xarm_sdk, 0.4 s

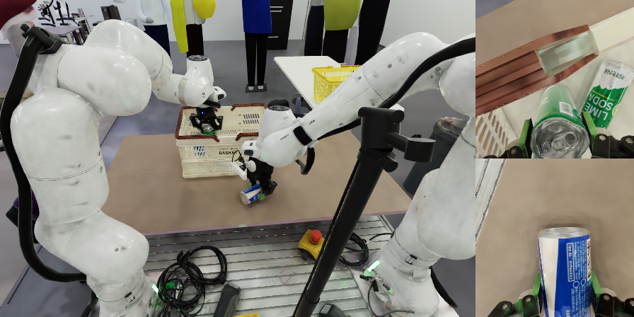R 287 -7 19, -8 15 -99, 88 48 0, 54. L 579 167 110, 17 -4 -98, -27 -96 0, 60. Camera -304 133 674, 77 -9 -63, -10 -99 1
right.set_servo_cartesian([287.3, -6.8, 19.3, -179.9, -9.8, 118.7])
right.set_gripper_position(523)
left.set_servo_cartesian([579.2, 167.1, 110.2, -179.8, -10.0, -15.5])
left.set_gripper_position(586)

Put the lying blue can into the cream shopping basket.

right.set_servo_cartesian([297.2, -5.9, 97.3, -178.6, -9.6, 117.0])
right.set_gripper_position(129)
left.set_servo_cartesian([582.6, 169.7, 136.2, -179.8, -10.1, -15.4])
left.set_gripper_position(697)
